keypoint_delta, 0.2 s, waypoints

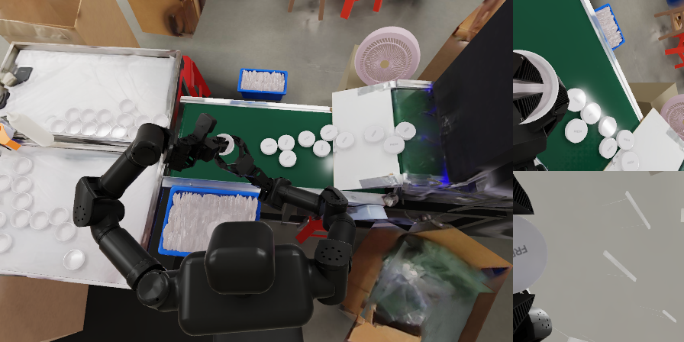R -149 951 480, -64 -61 46, -59 0 -81, 80. L -135 936 473, 44 74 51, 76 0 -65, 9. Camera 1245, -2 93 36, 100 2 0

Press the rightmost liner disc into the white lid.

R499499499482498474517499522 L504477504528502472467502525
